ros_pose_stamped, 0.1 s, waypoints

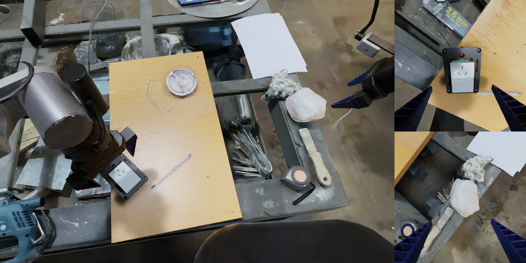R 482 -352 145, 26 41 -88, 70 -70 -12, 103. L 327 241 87, 0 0 -100, 70 -71 0, 103. Camera 134 45 668, 44 -2 -90, -5 -100 0
right_pose: {position: {x: 0.4816, y: -0.3520, z: 0.1455}, orientation: {x: -0.900, y: -0.357, z: -0.201, w: 0.146}}
right_gripper: {position: 0.1028}
left_pose: {position: {x: 0.3272, y: 0.2406, z: 0.0868}, orientation: {x: 0.925, y: 0.381, z: 0.002, w: 0.002}}
left_gripper: {position: 0.1034}

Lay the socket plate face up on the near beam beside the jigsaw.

right_pose: {position: {x: 0.4815, y: -0.3524, z: 0.1455}, orientation: {x: -0.900, y: -0.357, z: -0.200, w: 0.148}}
right_gripper: {position: 0.1034}
left_pose: {position: {x: 0.3294, y: 0.2390, z: 0.0580}, orientation: {x: 0.926, y: 0.378, z: -0.002, w: 0.003}}
